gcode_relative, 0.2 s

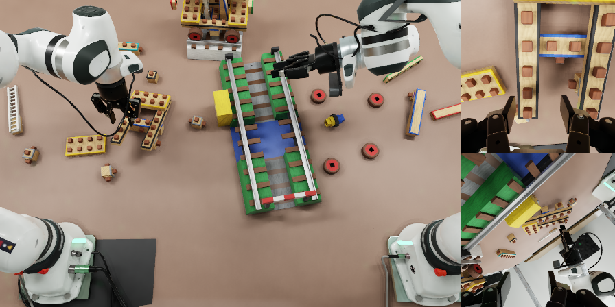R 466 -101 220, 0 93 -37, -81 21 54, 50. L 359 356 110, -31 5 -95, -15 -99 0, 55. Camera -93 19 1035, 35 1 -94, 0 -100 -1

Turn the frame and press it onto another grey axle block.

T1 G91 G1 X0.0 Y0.0 Z0.0 A0.0 B0.0 C0.0 S49.8
T2 G91 G1 X-0.8 Y3.7 Z-4.0 A0.1 B-0.1 C0.0 S55.2
